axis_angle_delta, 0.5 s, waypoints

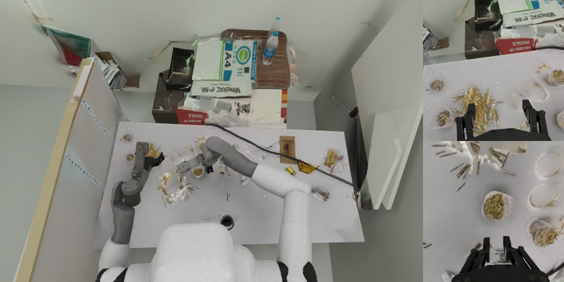R 431 -11 102, 5 13 -99, 93 36 10, 20. L 469 215 198, 80 -14 -59, -16 -99 1, 72. Camera 74 -16 1253, 39 -2 -92, -4 -100 1

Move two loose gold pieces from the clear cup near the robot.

right position: -0.2 4.3 -2.7; rotation: -0.49 0.15 0.86 15.6; gripper: 1.9
